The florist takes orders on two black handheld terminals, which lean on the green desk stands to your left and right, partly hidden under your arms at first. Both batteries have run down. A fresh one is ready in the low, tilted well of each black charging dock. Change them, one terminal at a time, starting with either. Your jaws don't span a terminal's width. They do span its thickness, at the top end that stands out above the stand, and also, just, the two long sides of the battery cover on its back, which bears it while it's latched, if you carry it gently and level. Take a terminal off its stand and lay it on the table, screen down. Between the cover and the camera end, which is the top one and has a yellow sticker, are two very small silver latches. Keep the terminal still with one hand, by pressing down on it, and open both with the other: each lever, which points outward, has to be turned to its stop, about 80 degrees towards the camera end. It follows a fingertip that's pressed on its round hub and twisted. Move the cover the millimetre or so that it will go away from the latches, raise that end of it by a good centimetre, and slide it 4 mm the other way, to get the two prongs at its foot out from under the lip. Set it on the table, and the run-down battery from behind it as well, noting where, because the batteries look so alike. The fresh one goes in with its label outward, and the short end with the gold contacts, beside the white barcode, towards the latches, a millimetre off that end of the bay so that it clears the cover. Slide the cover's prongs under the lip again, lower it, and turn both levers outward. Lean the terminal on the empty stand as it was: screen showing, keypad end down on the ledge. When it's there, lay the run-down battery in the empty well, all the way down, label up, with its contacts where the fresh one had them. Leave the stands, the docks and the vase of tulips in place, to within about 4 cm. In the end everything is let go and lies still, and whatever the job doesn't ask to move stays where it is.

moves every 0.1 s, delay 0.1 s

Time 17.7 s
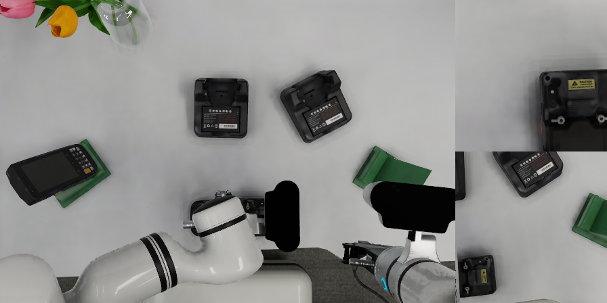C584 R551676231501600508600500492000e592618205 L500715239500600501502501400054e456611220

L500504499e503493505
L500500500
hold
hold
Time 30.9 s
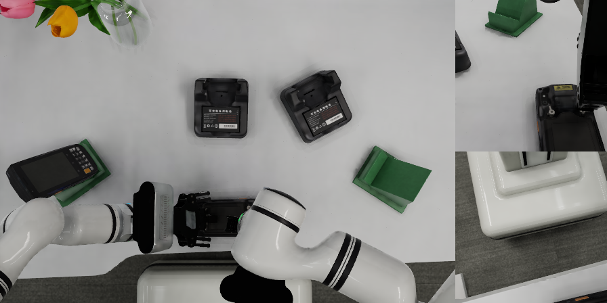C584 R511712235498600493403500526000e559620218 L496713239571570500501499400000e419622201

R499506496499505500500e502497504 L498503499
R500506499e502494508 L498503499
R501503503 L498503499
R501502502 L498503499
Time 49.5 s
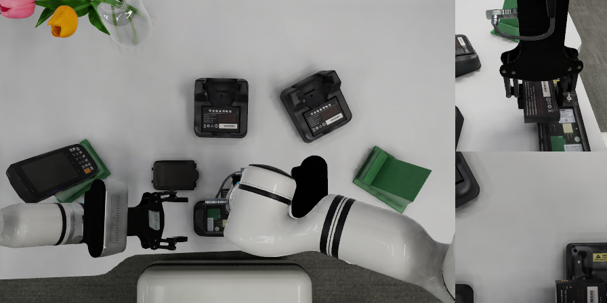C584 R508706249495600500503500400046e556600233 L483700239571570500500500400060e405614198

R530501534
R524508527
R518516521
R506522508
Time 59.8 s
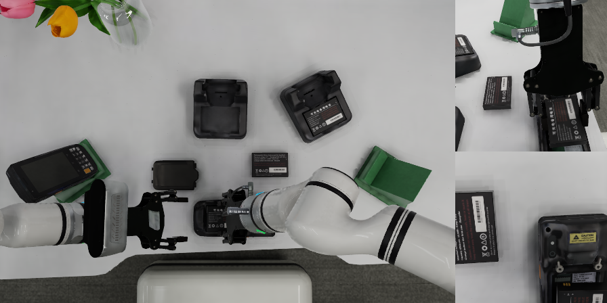C584 R499710240465593491502491400046e571609226 L483700239571570500500500400060e405614198

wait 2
R500502500
R500504500
R500505500
R500505499
R500504499
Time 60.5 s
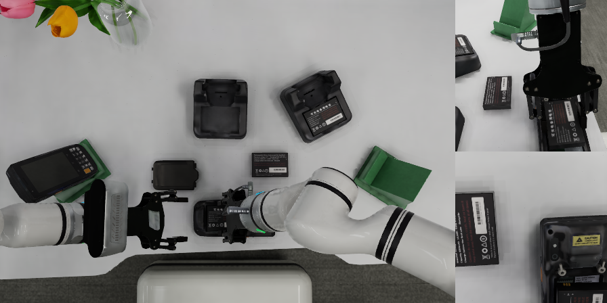C584 R500712240466593491502491400046e571610226 L483700239571570500500500400060e405614198

R499504499
R499503500
R499502500
R500501501
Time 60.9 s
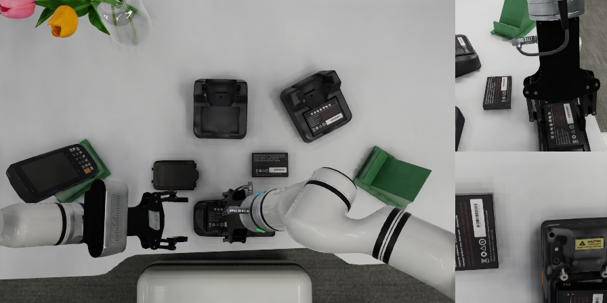C584 R500713240466594491502491400046e570611225 L483700239571570500500500400060e405614198

R499500502
R499500502501500501490
R499501501503500501490
R501502500505500500490
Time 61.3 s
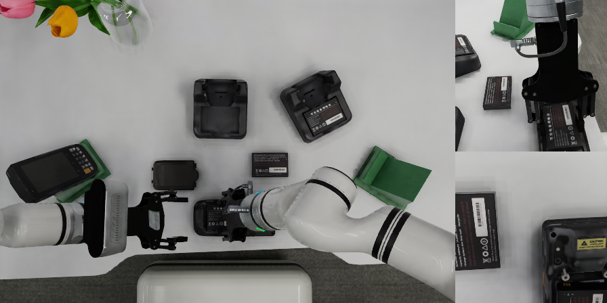C584 R499713240465593492502492400046e570611225 L483700239571570500500500400060e405614198

R502502500506500500490
R501501501505500500490
R502501501504500500490
hold
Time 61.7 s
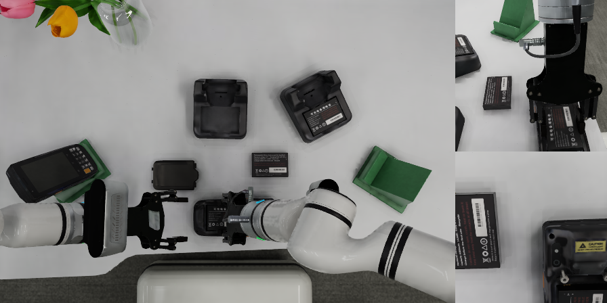C584 R500714240465594500501500400046e573612224 L483700239571570500500500400060e405614198

hold
hold
hold
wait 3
R500500500500500500514
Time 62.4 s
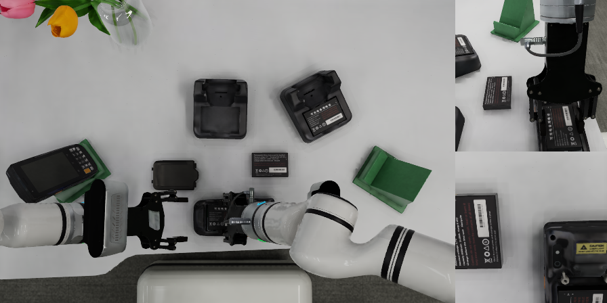C584 R500714240465594500501501400046e574612224 L483700239571570500500500400060e405614198

R500500500500500500508
R500500500500500500506
hold
hold
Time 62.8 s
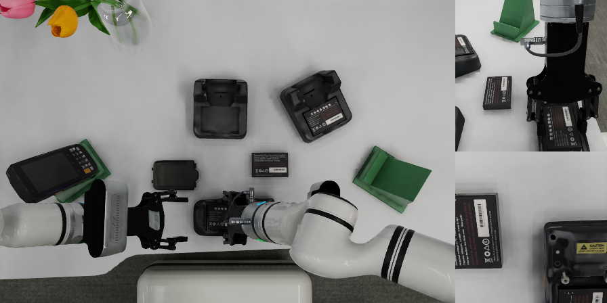C584 R500714240465593500501501400053e574612224 L483700239571570500500500400060e405612201

hold
L498503506501500507500
L497506511501500513500
R501498500 L494511526503501526500
R502495500 L491517536503501537500
R507488500500500499500 L494514545506505539500
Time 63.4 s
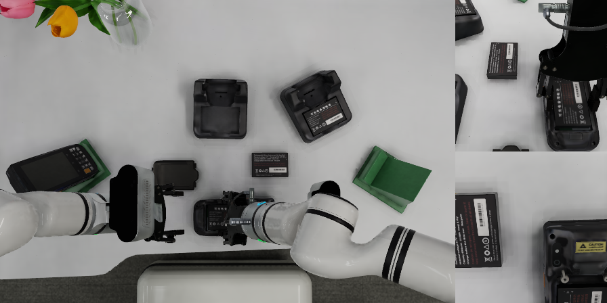C584 R500713240464593500501500400053e575611224 L479707246541591498505496400060e415606213

R511483500500501498500 L497514542505506538500
R525475500499503494460 L500515524502504527500
R536469499498505491460 L506514510501503515500
R547463500498506487460 L501512502500501507500
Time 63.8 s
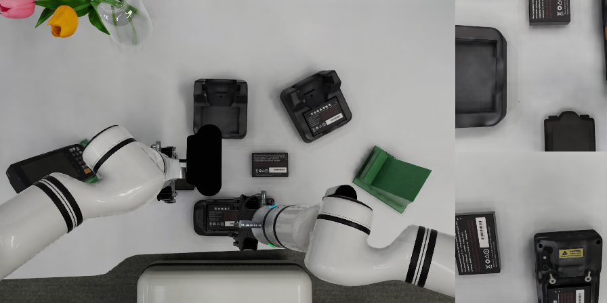C584 R507705239469595499497498400031e579606226 L477712259504600501502501400060e439600228

R553460499498508485478 L504507498
R554459499498508485494 L501504499
R554460499498508486500e517471504 L501502500
R554459499499508485500e516473502
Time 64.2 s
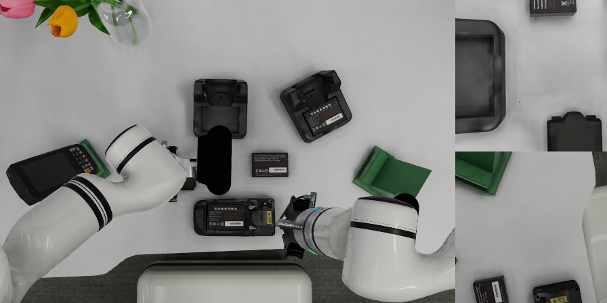C584 R527689238489599498484496401000e586593230 L477715259500600500501500400060e446603227

R555459497499509485500
R539470498500506489500
R525481501500504493500
R510491500500501497500
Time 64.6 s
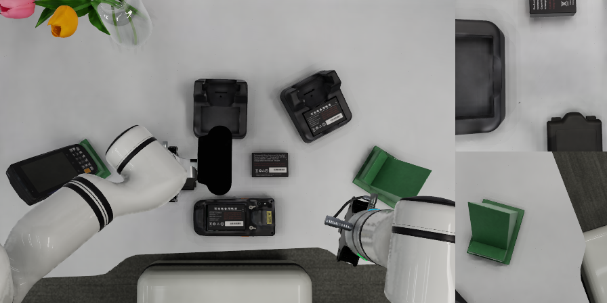C584 R547674237507600497472499404000e591583231 L477715259500600500501500400060e447603227

R504497501
hold
hold
hold
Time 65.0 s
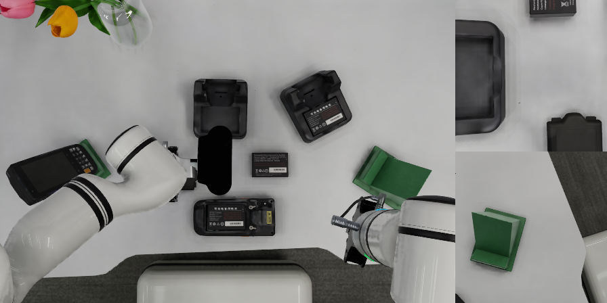C584 R547673237508600497472500404000e592582231 L477715259500600500501500400060e447603227

L500502500
L500503500
L500505500499501500500
L500506500
L502503499
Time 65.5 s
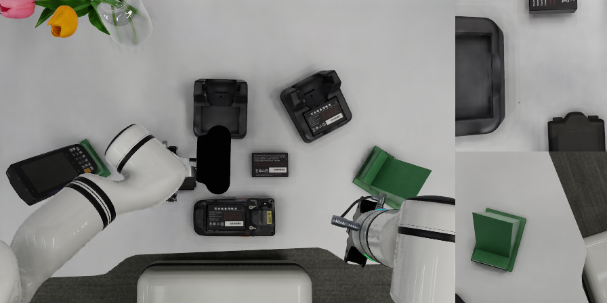C584 R548673237508600498472500404000e592582231 L476717259500600500500500400060e448604226

L503502500
L501502501
L501503500
L501503500
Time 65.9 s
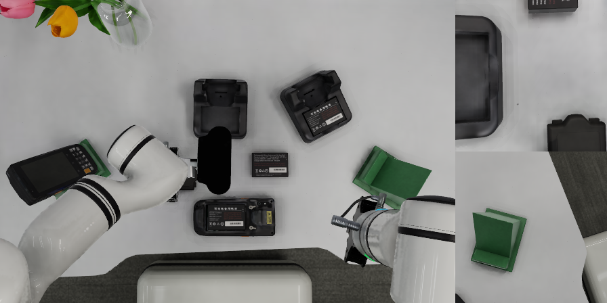C584 R548673237508600498472500404000e592582231 L477718259500600500500500400060e450605225

L501503501
L501504500
L501503500
L501501500
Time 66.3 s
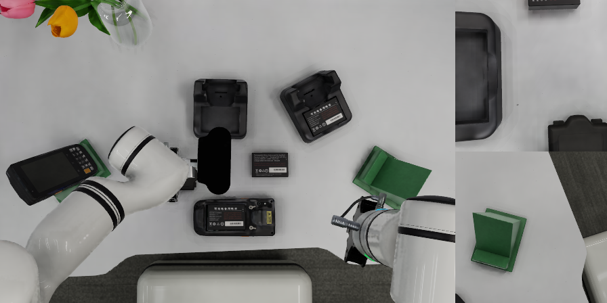C584 R548673237508600498472500404000e592582231 L477720259500600499500499400060e451606225

hold
hold
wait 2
L501500501500500500460
L501500501500500500460
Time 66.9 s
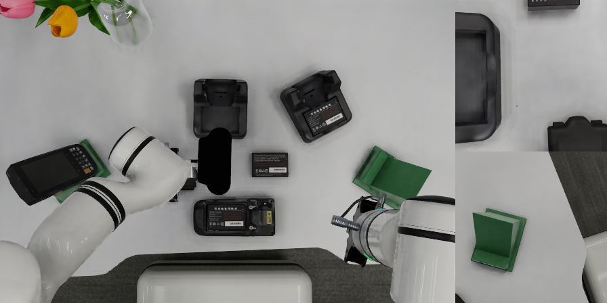C584 R548673237508600498472500404000e592582231 L477720259500600499500499400054e452606224

L501500500500500500460
L500500500500500500460
L500500500500500500460
L499496501
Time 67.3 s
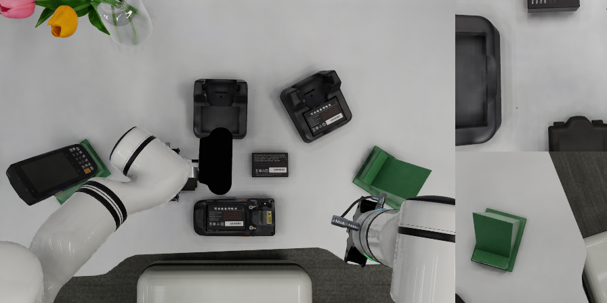C584 R548673237508600498472500404000e592582231 L477720259500600499500499400054e451606225

L499493501
L499482500
L500473498
L506476494500500498490
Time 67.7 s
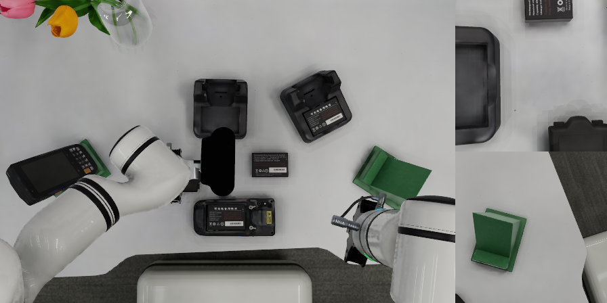C584 R548673237508600498472500404000e592582231 L479715258501600499500499400054e448603227

L513482489501500496490
L524490479500500495490
L530496474500500494490
L535499471500500493490
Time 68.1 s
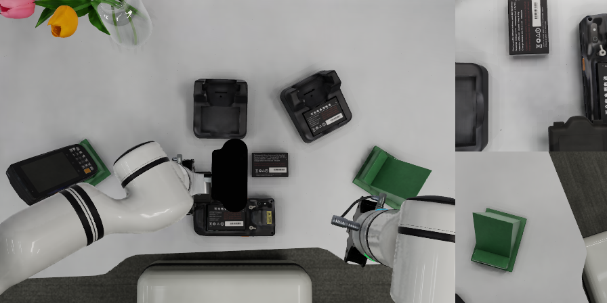C584 R548673237508600498472500404000e592582231 L489708250509600500501500400054e442599229

L534500471500500492490
L525502478499500494490e499513493
L516505485499500497490e501514492
L507507492
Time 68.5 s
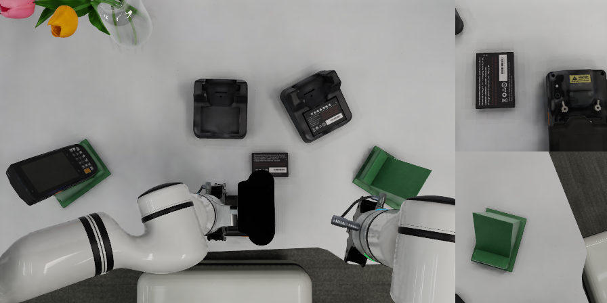C584 R548673237508600498472500404000e592582231 L501709241517599500502500400054e442602227

L503506495
L500504499
L499503499
L499502500
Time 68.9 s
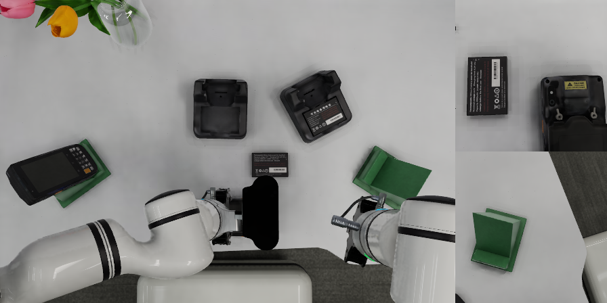C584 R548673237508600498472500404000e592582231 L502710240517599500502499400054e443604226

hold
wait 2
L500501498
L500502498
L501502498500501499490
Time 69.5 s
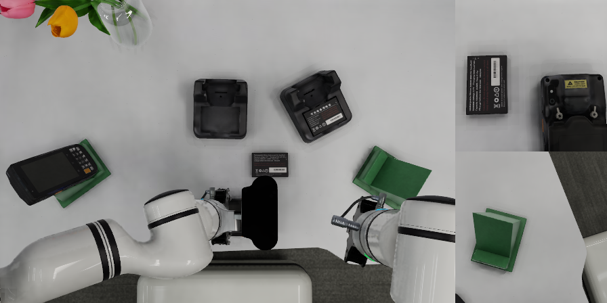C584 R548673237508600498472500404000e592582231 L501710240517599500502499400054e443604226

L501502498
L500502498
L500502498
L500502498
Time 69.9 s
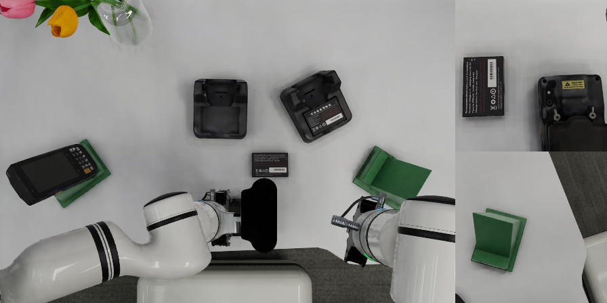C584 R548673237508600498472500404000e592582231 L502711239518598500501499400054e443605226

L500502499
hold
L500501500
L500502500
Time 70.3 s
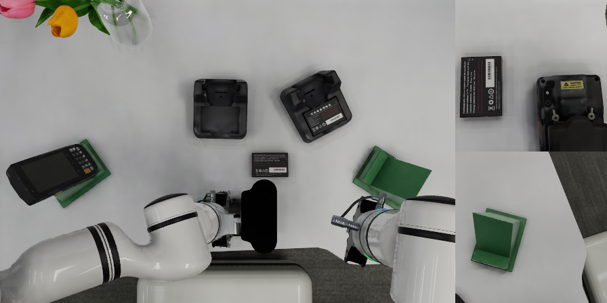C584 R548673237508600498472500404000e592582231 L502712239518598499501499400054e443605226

hold
L501502500
hold
L500501499
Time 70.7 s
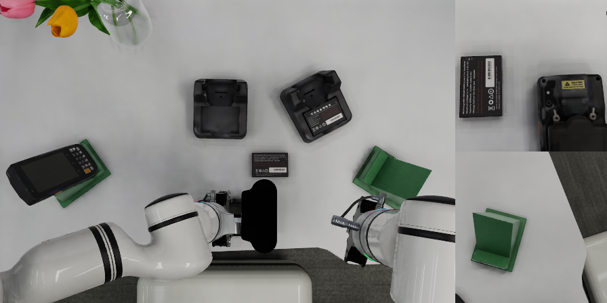C584 R548673237508600498472500404000e592582231 L502713239518598499501499400054e443605225

L500501500
hold
hold
hold
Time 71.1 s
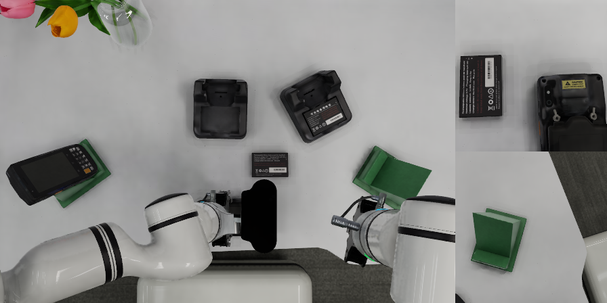C584 R548673237508600498472500404000e592582231 L502713239518598500501499400054e443606225

hold
L500501500
L500502500
L498502500
L497502499
L496501500
L495500501501500501490
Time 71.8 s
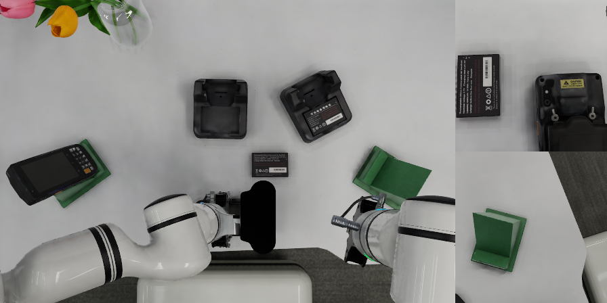C584 R548673237508600498472500404000e592582231 L502714239518598499501499400054e444606225

L496501501501500505490
L498503501500500509490
L501502500500500509490
L501502500501501509490
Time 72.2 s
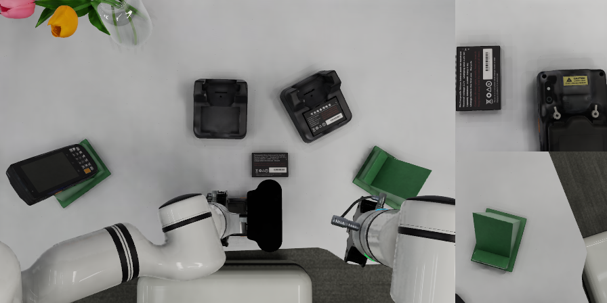C584 R548673237508600498472500404000e592582231 L500714239510599499502499400055e449606225

L501501500501501508490
L501501499500501506490
hold
hold
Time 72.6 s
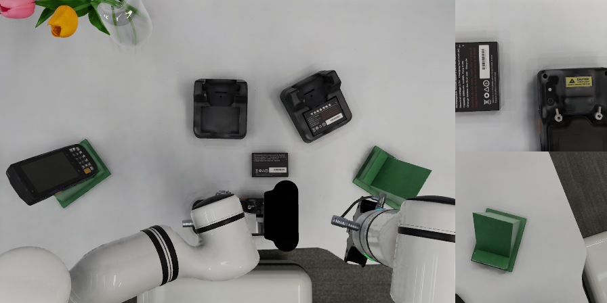C584 R548673237508600498472500404000e592582231 L501715239500600500501500400055e458605224

hold
hold
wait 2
L500500500500500500514
L500500500500500500507
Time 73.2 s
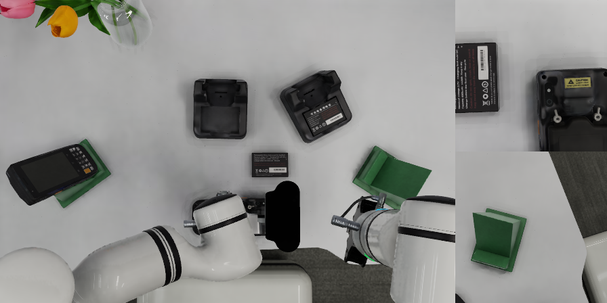C584 R548673237508600498472500404000e592582231 L501715239500600499501499400055e458605224

L500500501500500500505
hold
hold
hold
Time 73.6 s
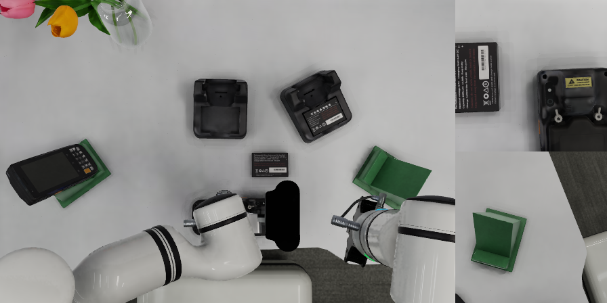C584 R548673237508600498472500404000e591582231 L501715239500600499501499400060e458605224

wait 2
L500497500
L500495500
R492505500 L499490501501500498500
R484510501 L498487502500500497500
R465522500 L493490503500499484460
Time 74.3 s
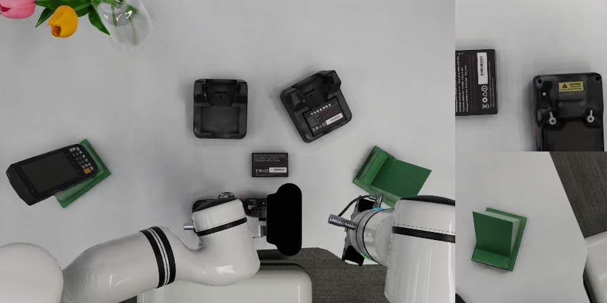C584 R546675238509600498472500404000e589583232 L502712238502600499500499400060e453604225

R451530499 L492492503499499471460
R439536497 L482497506499497465460
R435539497 L487500502497497467472
R458524495 L488501502497495477486
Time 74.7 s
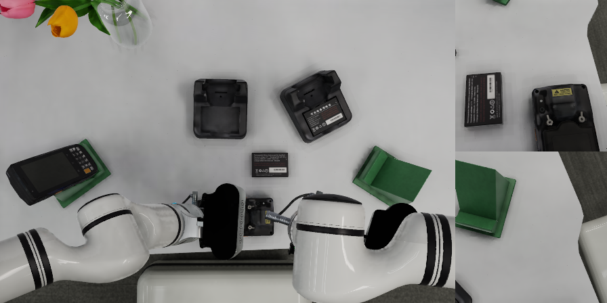C584 R524689238509600498471501404000e570594235 L499709238547588498495501400000e424609218

R463521494e466519494 L494502503498494478500e477529457
R457528499e454521490 L493506501498496477500e494536454
R458524494 L496511494495496485500
R470516494 L503510493495496493500
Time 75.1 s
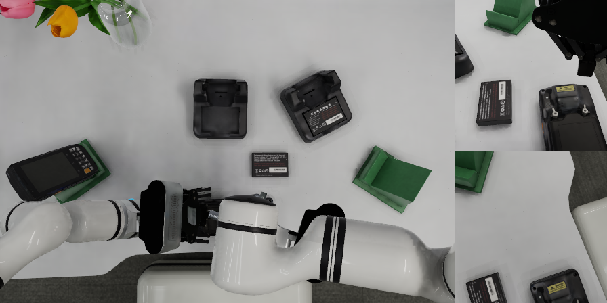C584 R509699237509600498472500404000e554601232 L496711240569572501500501400000e416618204

R486508498 L505506496498499497500
R493502498 L501505498
R498500499 L500503499
R498500499 L499503499
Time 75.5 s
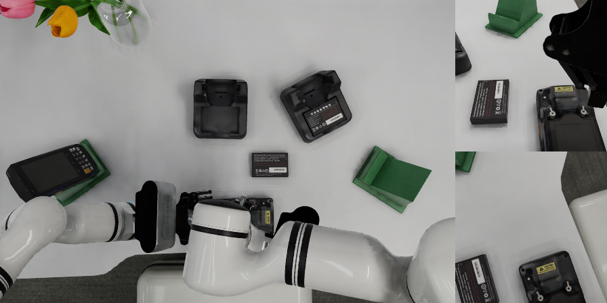C584 R506701237509600498472500404000e548602231 L497713239571570500501500400000e419621202

R499500499e499494503 L498503499
R499500499e499494503 L499503499
L498503499
L498502499
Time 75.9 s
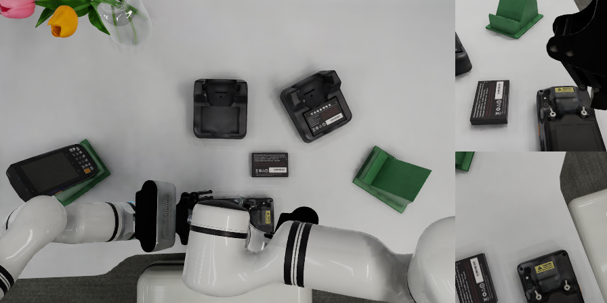C584 R506701237508600498473500404000e548601231 L498713239572570500501500400000e420621202

L498502499
L498503499
L497503499
L497502499
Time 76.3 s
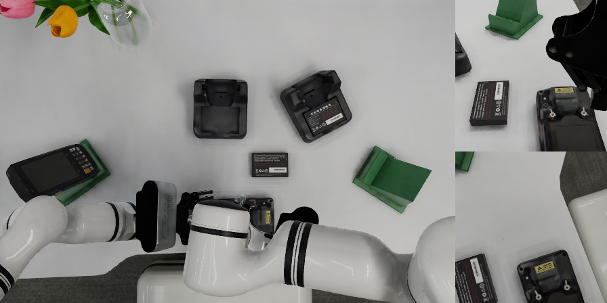C584 R506701236508600498472500404000e548601231 L498713239572570500501500400000e420621202

L497502499
L497503499
R507512498 L497503499
R515523496 L498502499
R520530494 L498502499
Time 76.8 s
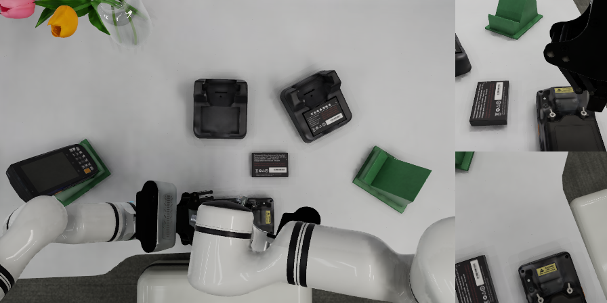C584 R508704237508600498473501404000e549602231 L498713239572570500501500400000e420621202

R519532494 L497502499
R511522495 L497502499
R502510497 L498502499
R498505498 L498502499
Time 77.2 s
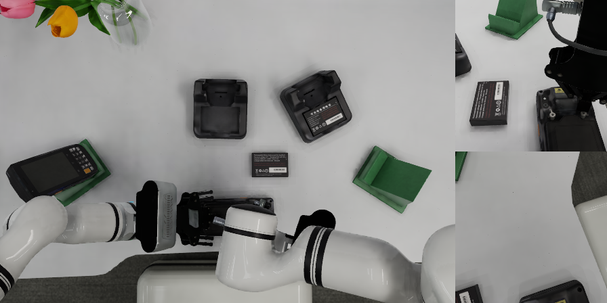C584 R514714236508600498472500404000e553607229 L498713239572570500501500400000e420621202

R499505498 L497502499
R500504498 L497502499
R500502498 L498502499
R500502498500509500500 L498502499
